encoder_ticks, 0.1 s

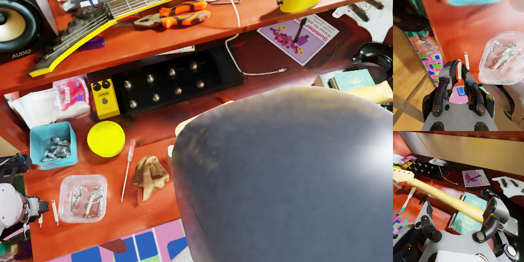R joints -96 -70 149 -118 -14 -48 73, 353 -448 199, 89 36 -28, 38 -93 -1, 121. L joints 57 -7 -49 -114 5 18 -64, 348 385 46, 18 -4 -98, -16 -99 1, 6. Camera 71 73 931, 37 -12 -92, -30 -96 0
955,1255,3742,702,1890,1506,2878,121,2695,1972,1492,750,2110,2250,1318,6

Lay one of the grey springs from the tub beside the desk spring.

955,1255,3742,702,1890,1506,2878,121,2705,1963,1501,763,2118,2254,1334,0
